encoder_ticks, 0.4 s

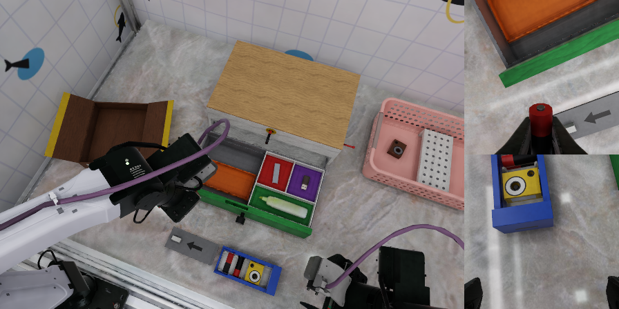R joints 14 74 39 -45 -36 -66, 190 -158 87, 0 61 -79, 99 -11 -8, 81. L joints -32 86 65 -59 -3 -7, 259 160 128, 20 -4 -98, -41 -91 -4, 13. Camera 144 0 753, 36 14 -92, 35 -94 0
2210,2886,2492,1532,1633,1299,81,1684,3023,2789,1382,2009,1973,13

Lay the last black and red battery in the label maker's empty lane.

2170,2878,2440,1559,1545,1167,85,1548,3024,2765,1420,1950,1727,0
